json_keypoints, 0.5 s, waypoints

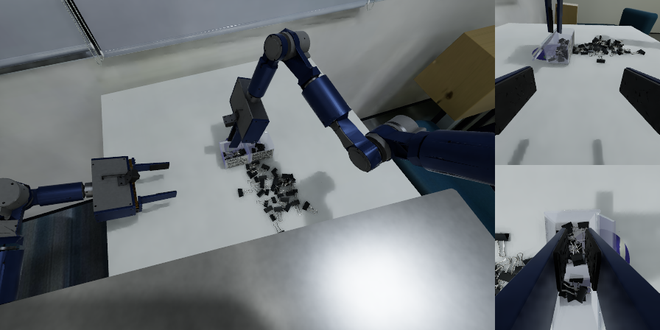R 548 -78 85, 1 34 -94, 100 0 1, 16. L 464 124 86, 11 -93 -35, -99 -12 0, 86. Base. Head -14 58. Camera 117 -14 655, 51 -13 -85, -25 -97 0
{"right": {"points": [546.2, -118.8, 197.7, 529.8, -78.3, 84.5, 565.5, -78.1, 85.0]}, "left": {"points": [450.0, 235.4, 127.8, 411.2, 117.5, 85.3, 516.4, 130.3, 85.7]}, "base": [0.0, 0.0, 0.000], "head": [-0.245, 1.012]}

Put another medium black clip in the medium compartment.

{"right": {"points": [531.1, -115.8, 198.2, 505.0, -78.9, 83.9, 558.0, -78.5, 84.3]}, "left": {"points": [450.1, 235.6, 127.6, 411.4, 117.7, 85.1, 516.6, 130.7, 85.4]}, "head": [-0.244, 1.010]}
